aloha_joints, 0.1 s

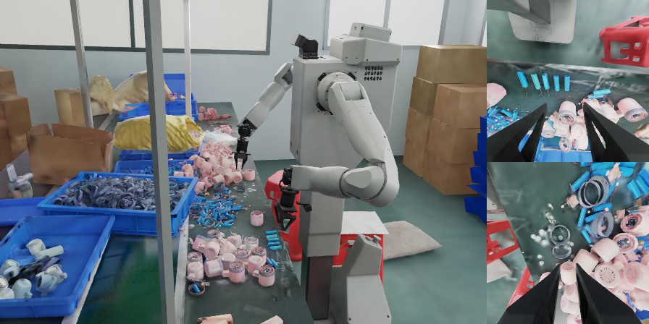R joints 14 -90 29 119 -6 -31 36, 336 -420 128, 13 4 -99, 99 -11 12, 25. L joints -2 68 -54 -136 -73 -17 70, 225 215 113, 16 0 -99, -6 100 -1, 59. Camera 546 1735 947, -10 -93 -34, -99 11 0
[-0.039, 1.196, -0.934, -2.378, -1.269, -0.303, 1.214, 0.66, 0.242, -1.563, 0.506, 2.076, -0.111, -0.546, 0.635, 0.28]

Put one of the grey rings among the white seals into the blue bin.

[-0.039, 1.196, -0.934, -2.378, -1.269, -0.303, 1.214, 0.66, 0.280, -1.597, 0.550, 2.063, -0.231, -0.553, 0.511, 0.30]
